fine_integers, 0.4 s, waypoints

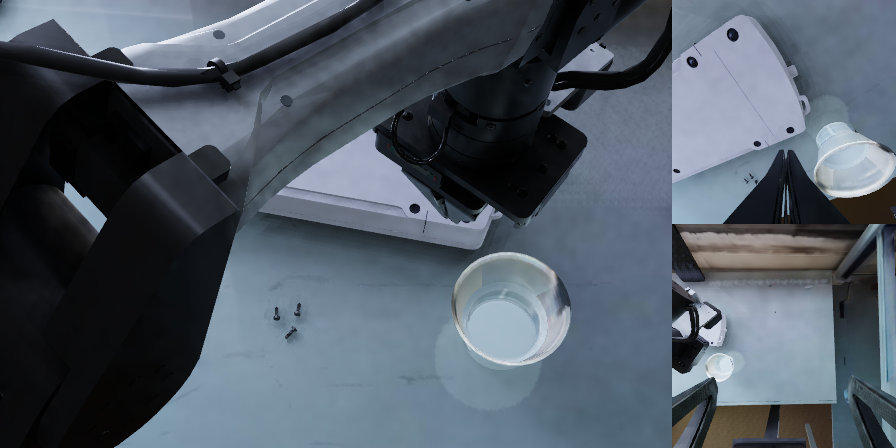R 283 -275 308, 48 0 -88, 0 -100 0, 98. L 316 -72 69, -3 1 -100, -56 -83 1, 3. Camera 1 -1 719, 41 0 -91, 7 -100 3
28300,-27484,30791,-30413,9,-7778,9808,31597,-7156,6869,-30025,9178,487,345

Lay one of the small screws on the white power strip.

28294,-27478,30794,-30411,8,-7776,9820,31711,-7402,6576,-29982,9184,287,0
